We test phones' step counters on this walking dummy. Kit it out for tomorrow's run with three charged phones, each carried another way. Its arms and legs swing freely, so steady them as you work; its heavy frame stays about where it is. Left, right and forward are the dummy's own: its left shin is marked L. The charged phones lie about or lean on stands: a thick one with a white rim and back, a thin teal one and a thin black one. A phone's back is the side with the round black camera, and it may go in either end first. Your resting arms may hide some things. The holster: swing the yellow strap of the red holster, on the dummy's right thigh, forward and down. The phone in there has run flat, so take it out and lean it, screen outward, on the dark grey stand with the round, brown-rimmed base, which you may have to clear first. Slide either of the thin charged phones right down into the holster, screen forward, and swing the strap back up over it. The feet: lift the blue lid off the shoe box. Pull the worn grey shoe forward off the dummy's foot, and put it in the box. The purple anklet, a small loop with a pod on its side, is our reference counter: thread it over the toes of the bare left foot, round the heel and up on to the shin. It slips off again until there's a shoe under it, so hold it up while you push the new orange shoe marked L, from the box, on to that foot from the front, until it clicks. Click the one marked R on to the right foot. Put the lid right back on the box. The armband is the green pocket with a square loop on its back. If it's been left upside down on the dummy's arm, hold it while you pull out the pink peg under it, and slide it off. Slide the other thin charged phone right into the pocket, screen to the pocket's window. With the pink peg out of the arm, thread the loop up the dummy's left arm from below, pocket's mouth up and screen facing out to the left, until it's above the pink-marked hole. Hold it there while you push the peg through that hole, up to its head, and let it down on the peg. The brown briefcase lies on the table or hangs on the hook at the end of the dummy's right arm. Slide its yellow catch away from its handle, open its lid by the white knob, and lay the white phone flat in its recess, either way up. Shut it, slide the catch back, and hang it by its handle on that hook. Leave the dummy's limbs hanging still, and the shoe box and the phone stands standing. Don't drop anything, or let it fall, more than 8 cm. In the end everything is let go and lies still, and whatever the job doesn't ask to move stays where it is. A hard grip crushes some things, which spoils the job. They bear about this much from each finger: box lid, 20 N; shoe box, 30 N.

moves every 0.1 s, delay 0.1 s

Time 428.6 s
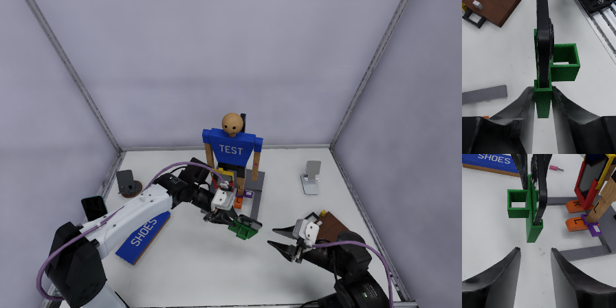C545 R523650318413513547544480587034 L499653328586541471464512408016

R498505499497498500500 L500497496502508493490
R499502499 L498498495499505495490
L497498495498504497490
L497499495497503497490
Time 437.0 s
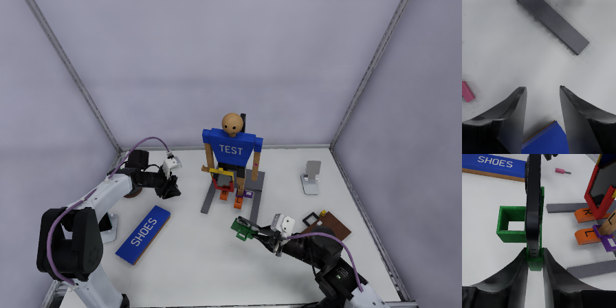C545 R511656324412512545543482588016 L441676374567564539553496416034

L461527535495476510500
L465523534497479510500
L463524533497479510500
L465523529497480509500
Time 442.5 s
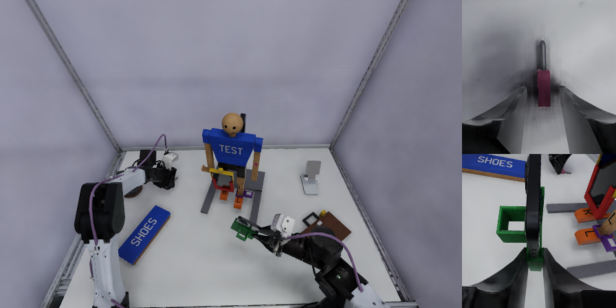C545 R511656324412512545543482588016 L423702401531577556587501451034

L499500500499499500466
L499501499499499500466
L499500499499500500479
L500500499499500500489
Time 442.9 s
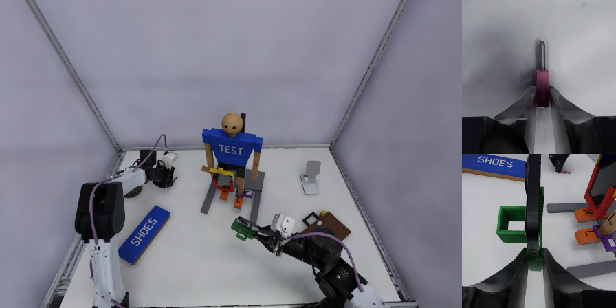C545 R511656324412512545543482588016 L423702401530577556587501451012

L500500499499500500489
L500501499499500500489
L500501498
L500501497
L500501497
L500501498
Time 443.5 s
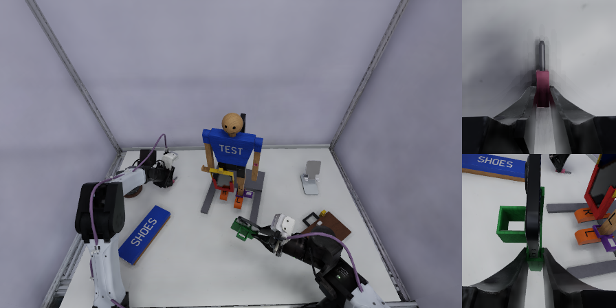C545 R511656324412512545543482588016 L423702402530577556587501452012

hold
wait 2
L500486499
L500472498
L507467496500507500490
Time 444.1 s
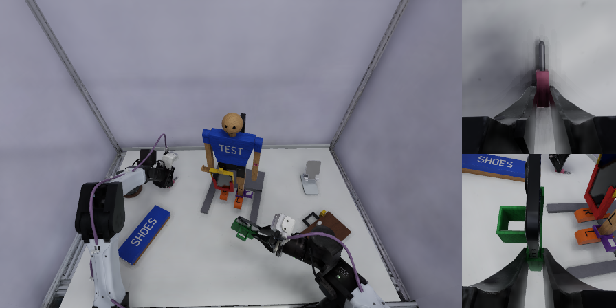C545 R511656324412512545543482588016 L423701401530578555587500452012

L513465494502514500490
L521471490503521500490
L528476486503527499490
L532478485504531499490
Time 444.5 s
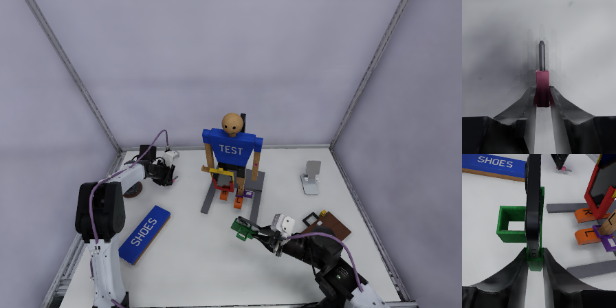C545 R511656324412512545543482588016 L425698400533580550583500444012

L534479486504533498490
L533482486505534498490
L533487485503534497490
L533495481501534497490
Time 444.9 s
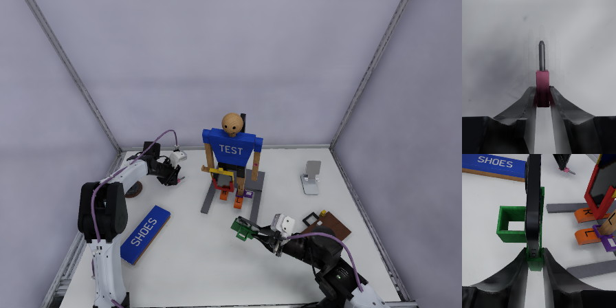C545 R511656324412512545543482588016 L432693397545579541565502424012

L533501479500534497490
L532508477499532497490
L530510477498531497490
L523508482498523497490
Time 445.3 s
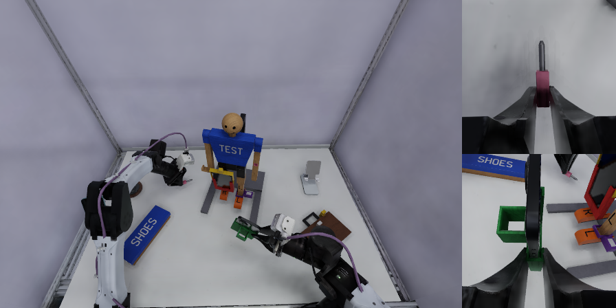C545 R511656324412512545543482588016 L440693395554580527542503409012

L516509487499516496490
L509510489499510496490
L507511492499506496490
L507514492499505496490
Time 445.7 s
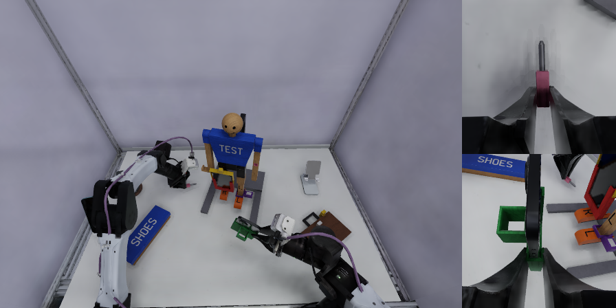C545 R511656324412512545543482588016 L443695393556580520529503404012

L507516492498504495490
L507515492498504495490
L507515493499504495490
L506515494499504495490
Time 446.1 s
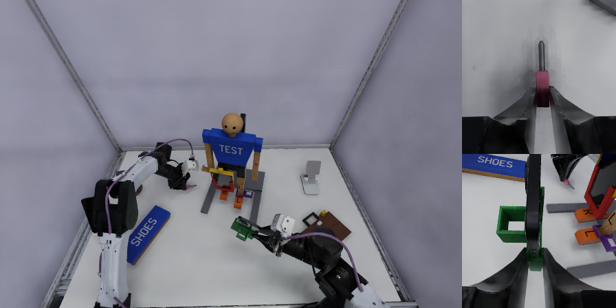C545 R511656324412512545543482588016 L443698393557580519529502404012

L507515494499504495490
L507512494499504495490
L506509494499503495490
L506507493499503495490
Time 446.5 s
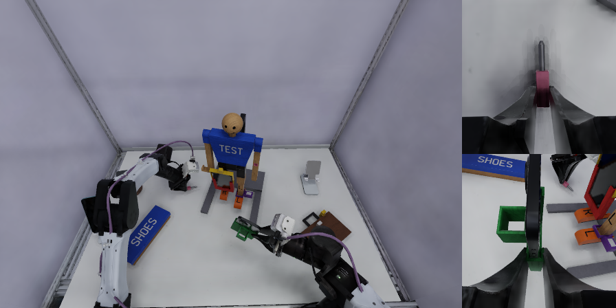C545 R511656324412512545543482588016 L443700393557580519528502404012

L506506493499503495490
L506506493499503496490
L506504494499503496490
L504501497500502497519
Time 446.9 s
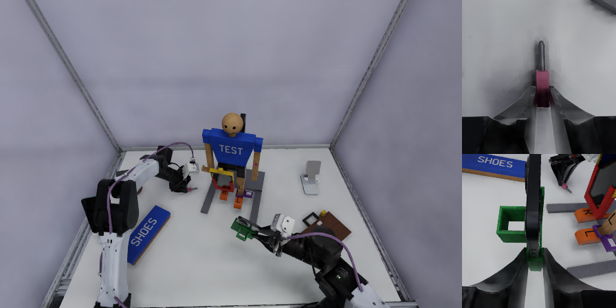C545 R511656324412512545543482588016 L444702391559579517527501404012

L502500499501501498519
L501500499500501499517
hold
L499498501
